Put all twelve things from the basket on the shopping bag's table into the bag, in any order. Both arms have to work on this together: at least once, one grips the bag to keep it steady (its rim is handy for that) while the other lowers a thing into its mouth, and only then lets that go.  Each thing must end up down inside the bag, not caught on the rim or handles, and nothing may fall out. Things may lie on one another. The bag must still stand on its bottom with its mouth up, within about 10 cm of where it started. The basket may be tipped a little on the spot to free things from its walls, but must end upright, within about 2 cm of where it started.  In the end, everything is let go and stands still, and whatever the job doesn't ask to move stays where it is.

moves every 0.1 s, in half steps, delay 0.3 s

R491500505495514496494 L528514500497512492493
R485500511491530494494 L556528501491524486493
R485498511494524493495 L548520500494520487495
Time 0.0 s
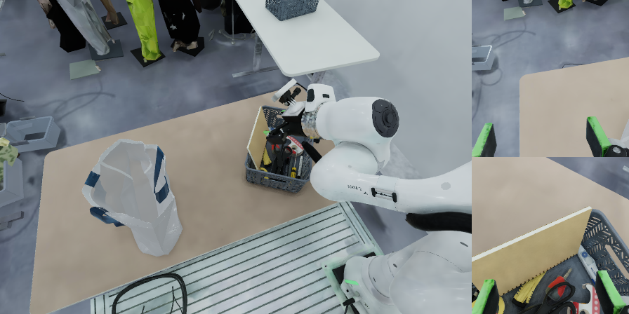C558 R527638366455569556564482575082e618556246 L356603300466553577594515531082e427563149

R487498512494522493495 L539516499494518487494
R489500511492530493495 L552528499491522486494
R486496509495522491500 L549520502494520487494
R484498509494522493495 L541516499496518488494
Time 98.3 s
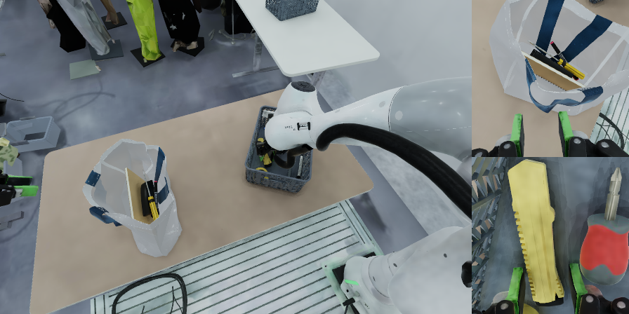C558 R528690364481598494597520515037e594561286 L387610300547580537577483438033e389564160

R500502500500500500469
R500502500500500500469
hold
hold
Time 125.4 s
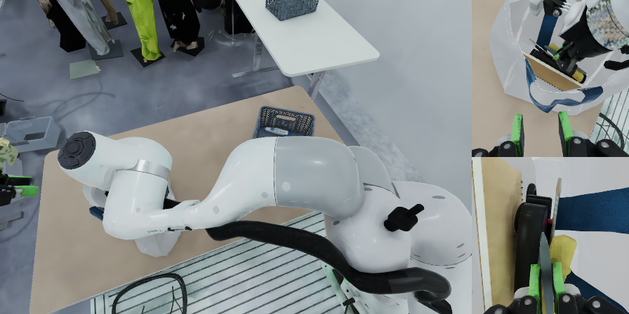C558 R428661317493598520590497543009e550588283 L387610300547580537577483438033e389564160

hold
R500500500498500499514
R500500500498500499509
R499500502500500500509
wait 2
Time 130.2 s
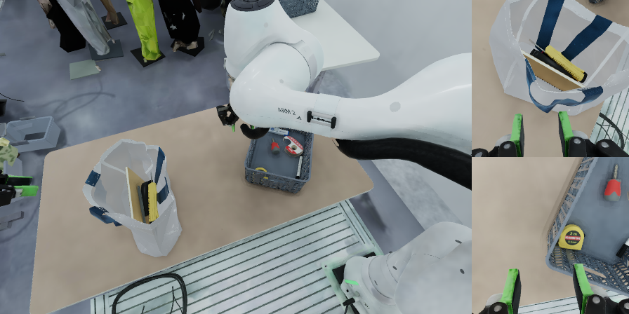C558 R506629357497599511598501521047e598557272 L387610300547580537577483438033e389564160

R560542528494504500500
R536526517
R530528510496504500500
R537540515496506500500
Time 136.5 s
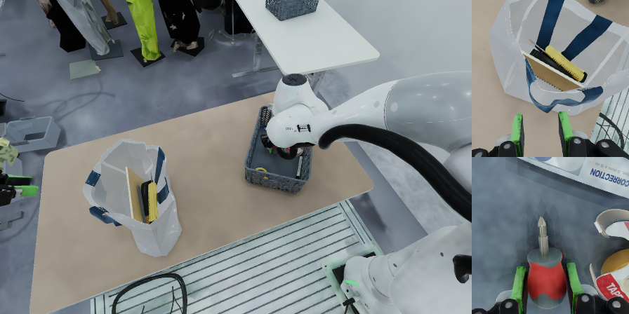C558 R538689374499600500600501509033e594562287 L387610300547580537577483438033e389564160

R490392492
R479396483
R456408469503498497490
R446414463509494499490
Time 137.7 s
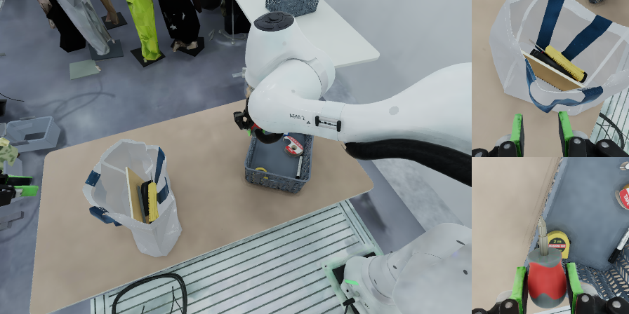C558 R510635356497599512599501517033e600556270 L387610300547580537577483438033e389564160

R467480480505498498490
R457482478507498499490
R439474465507498499490
R465482480
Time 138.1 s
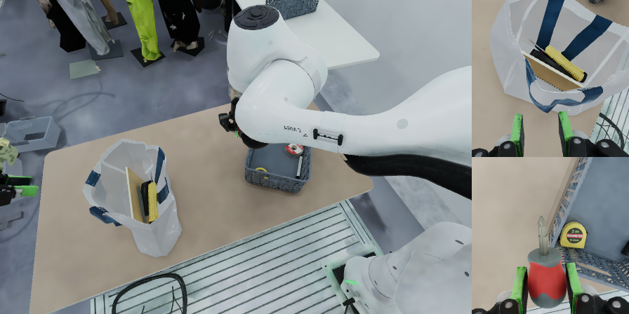C558 R503630351496599516598501519033e599556269 L387610300547580537577483438033e389564160

R467488485503500499490
R454488475504498500490
R438482460506498500490
R465488480
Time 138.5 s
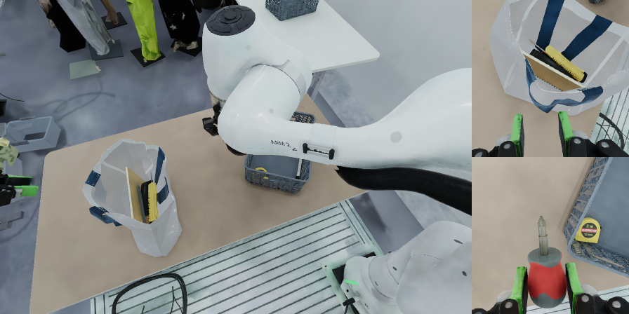C558 R493627346496598519598500520033e596557269 L387610300547580537577483438033e389564160

R469494485503500499490
R454496475504498500490
R434492461506498500490
R461494478
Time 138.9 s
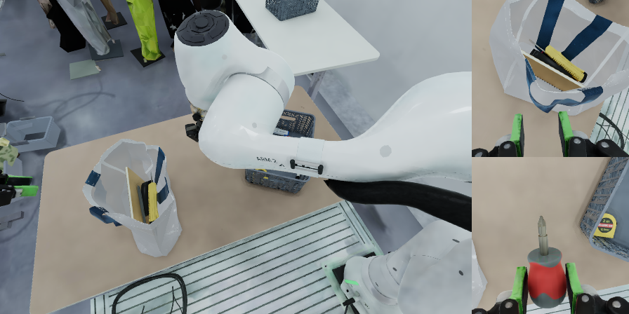C558 R484624340495598521598500521033e592558271 L387610300547580537577483438033e389564160

R465496484503500499490
R454498475504498500490
R437500459505498498490
R461500478
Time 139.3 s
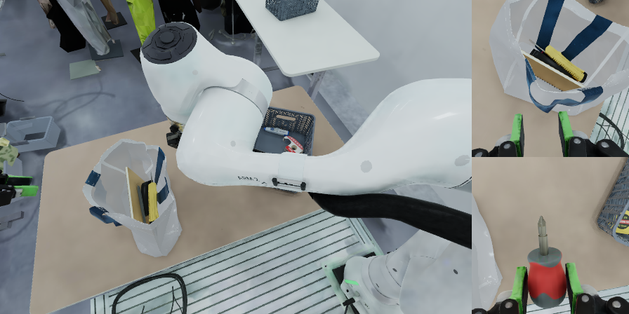C558 R474623334494597524597500523033e587560272 L387610300547580537577483438033e389564160

R465496486503500499490
R454496475504500500490
R437500459506498500490
R461500478
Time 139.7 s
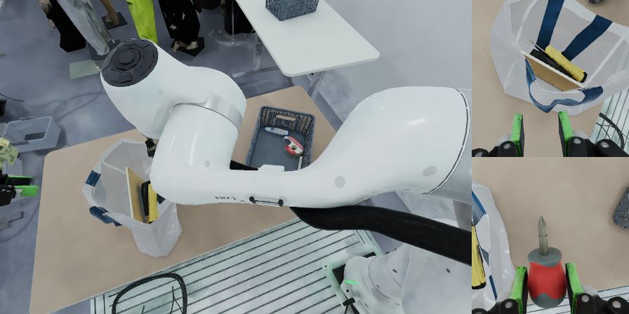C558 R464623328494596526597499524033e580562274 L387610300547580537577483438033e389564160

R468496487504500500490
R458494477
R435500459504498500490
R459502479
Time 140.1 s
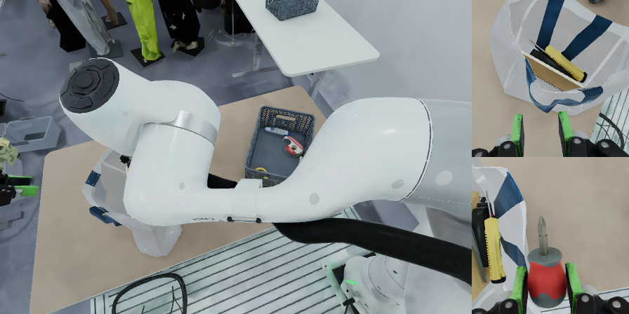C558 R455624322493596529597499526033e574566275 L387610300547580537577483438033e389564160

R465502484504500500490
R457506474504500500490
R437516458507498499490
R463510481
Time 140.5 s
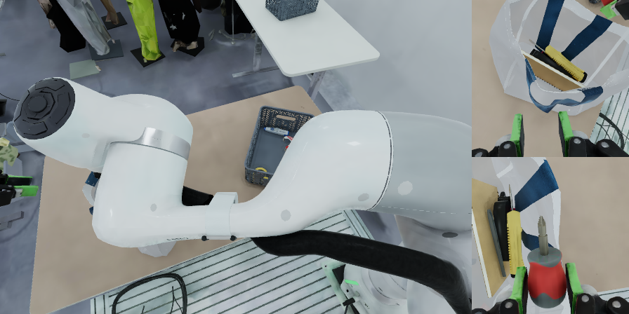C558 R444624315492595531596499527033e565571275 L387610300547580537577483438033e389564160

R487526495493502497490
R496548494483502493490
R486572486480500492490
R487544488489500496490
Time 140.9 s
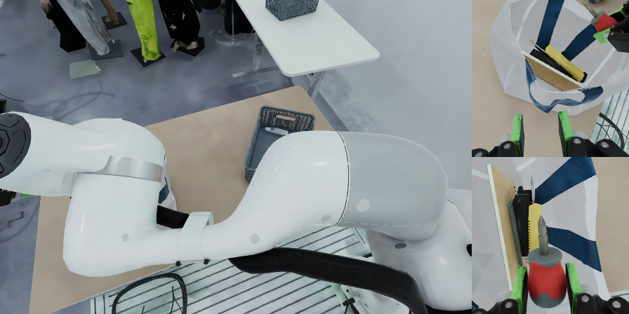C558 R436627309493595531596498528033e557578275 L387610300547580537577483438033e389564160

R497534492489502496490
R503546488485502494490
R497568490481500493490
R493548497488500497490
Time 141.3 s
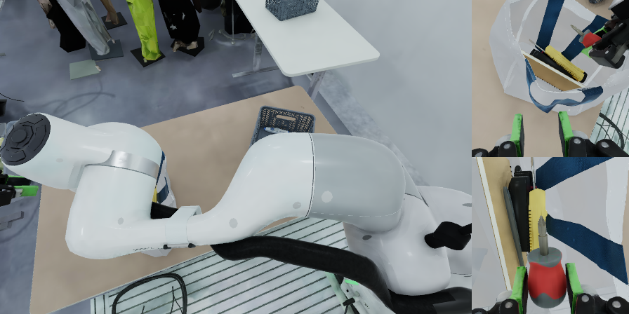C558 R434638307497598520596497527033e553583278 L387610300547580537577483438033e389564160

R498528495492500499490
R501526492493500497490
R500536494491500496490
R496528499493500497490
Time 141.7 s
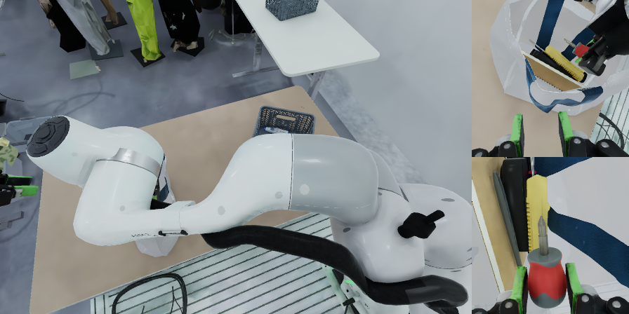C558 R434649305501599510596496528033e550587280 L387610300547580537577483438033e389564160

R497516497494500498490
R500512496
R499514497496500499490
R499516497
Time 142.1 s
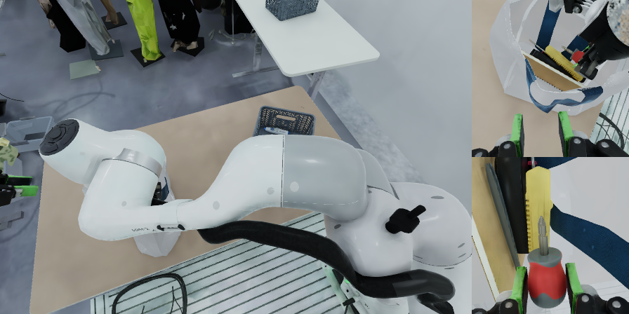C558 R434656304503600505596496528033e549589282 L387610300547580537577483438033e389564160

R498514499496500499490
R499514497496500499490
R500508500
hold
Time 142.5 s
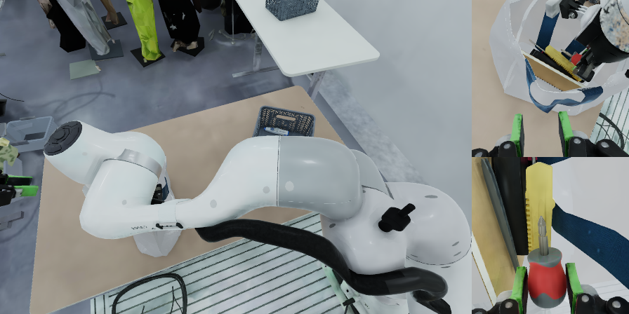C558 R434658304504600503596495528033e548590282 L387610300547580537577483438033e389564160

hold
hold
hold
hold
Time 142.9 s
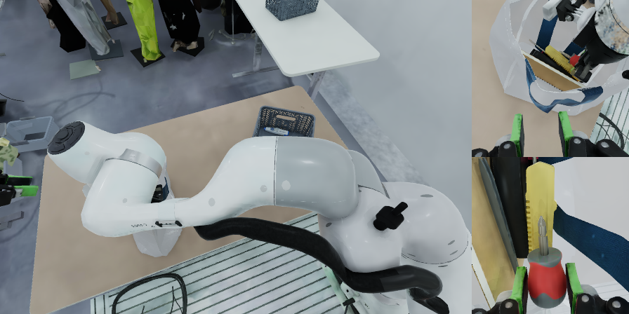C558 R434660304504600501596495528033e548591283 L387610300547580537577483438033e389564160

R500500500500500500514
R500500500500500500510
R500500500500500500510
R500500500500500500506
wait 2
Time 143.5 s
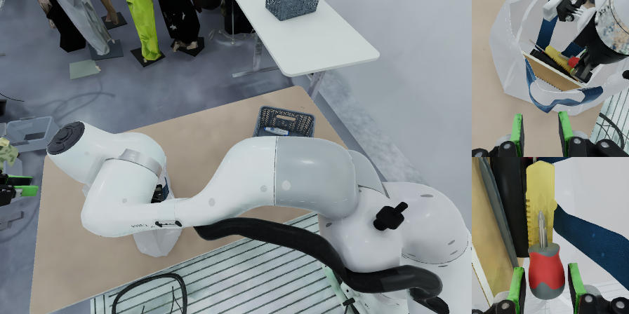C558 R434660304504600501596495528044e548591283 L387610300547580537577483438033e389564160

hold
hold
hold
hold
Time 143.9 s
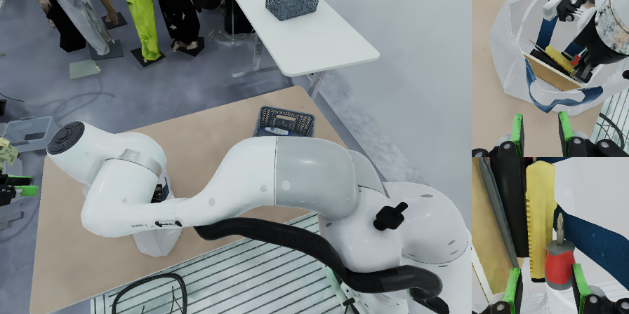C558 R434660304504600501596495528043e548590282 L387610300547580537577483438033e389564160

hold
R501454507511500504500
R503406514525500508500
R507378514530500510500
R508392512529500509500
R510410523529500509500
R516408526530498510500
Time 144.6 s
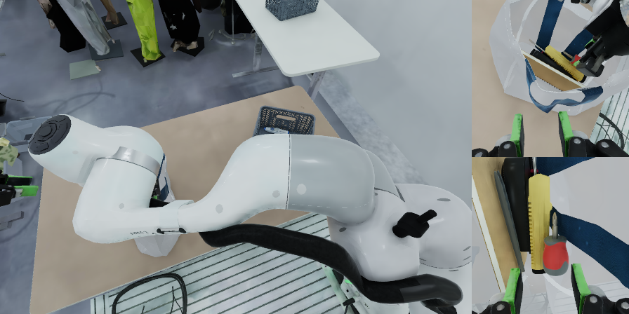C558 R434642306499599515596497528043e552585279 L387610300547580537577483438033e389564160

R539438526517496505500
R556476533503496499500
R558498543497496497500
R556496538496494499508
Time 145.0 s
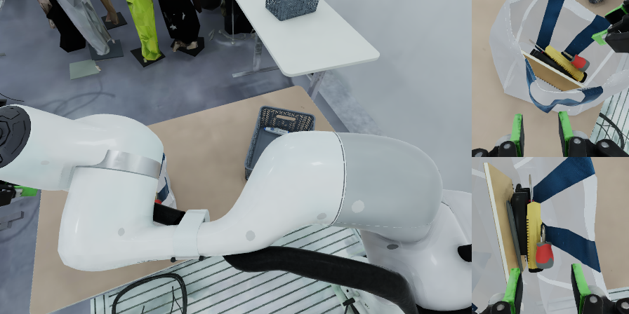C558 R438624310493594533596497529043e560575274 L387610300547580537577483438033e389564160

R560496526496494499508
R564502534496494499507
R537504521
R535504516498498499500
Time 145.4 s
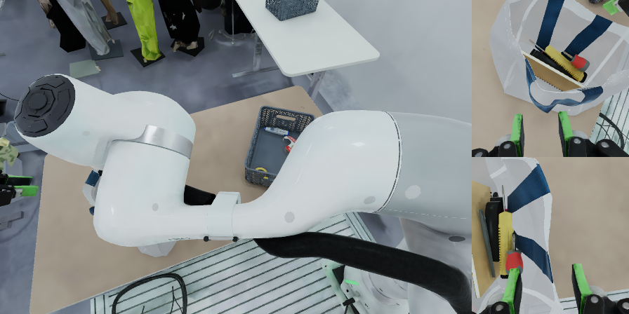C558 R451623318495595531595495532052e570568274 L387610300547580537577483438033e389564160

R545502522497496497500
R565502537495494496500
R539500522
R535504516498496499508
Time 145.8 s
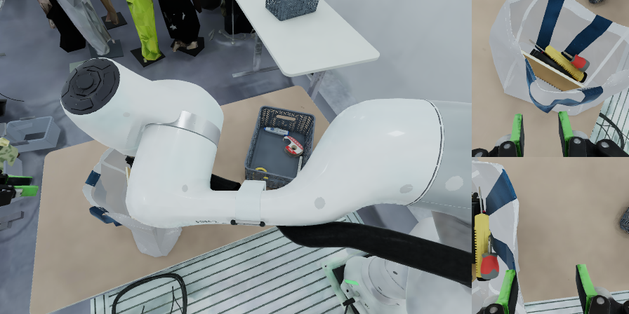C558 R461623324496596529594493534052e578563273 L387610300547580537577483438033e389564160

R544504524499496497508
R565500537497496497506
R543498522
R538502518498496499500
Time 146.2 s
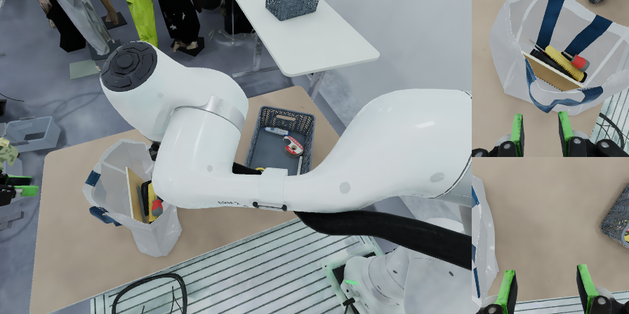C558 R471624330498596527592492537060e584560272 L387610300547580537577483438033e389564160

R547504528498494499500
R564502539496494499500
R537500519
R533502515498498499508
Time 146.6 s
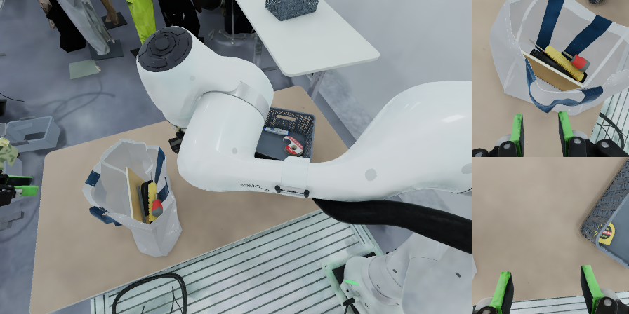C558 R481623336499597526591490540060e590558270 L387610300547580537577483438033e389564160

R546502525497496497508
R567500538497494497507
R537498519
R533506515498498499500
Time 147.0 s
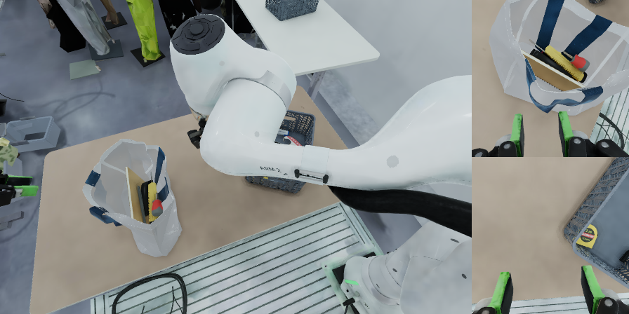C558 R491624341500597524590489543068e595557269 L387610300547580537577483438033e389564160

R546510525497496497500
R567510538495494496500
R537502519
R533510515498496499508
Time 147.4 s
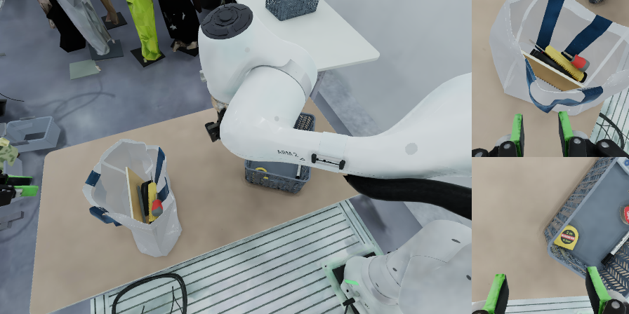C558 R502624347502598522588488545068e599556267 L387610300547580537577483438033e389564160

R544518524499496497508
R562522538497496497506
R534512522
R528518516498496499500
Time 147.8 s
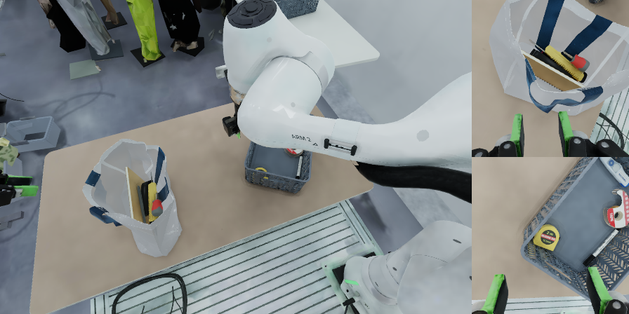C558 R511626352503598520587487548076e602555266 L387610300547580537577483438033e389564160

R541526521499494497500
R559534535499496497500
R532520522
R526524515498496499500
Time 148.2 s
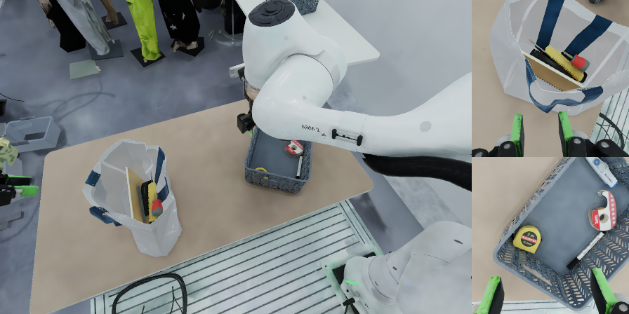C558 R521631357505598518585486551075e605555266 L387610300547580537577483438033e389564160

R537534519499494497500
R554546532499496497500
R529526520
R524526514499496497500
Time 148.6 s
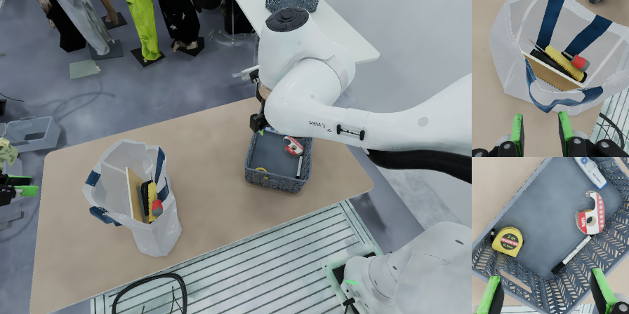C558 R529637362506598517583486553075e606555266 L387610300547580537577483438033e389564160

R533538520497494497500
R549554528
R524532520
R523528513501496498500
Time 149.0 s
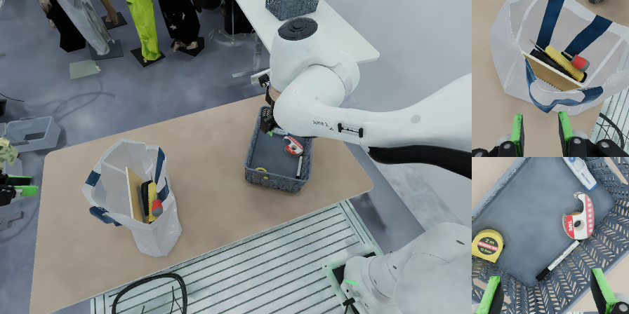C558 R537644365508599515582485556075e607555267 L387610300547580537577483438033e389564160

R531538519500494496500
R543552528497496497500
R526536521
R516522513500498500500
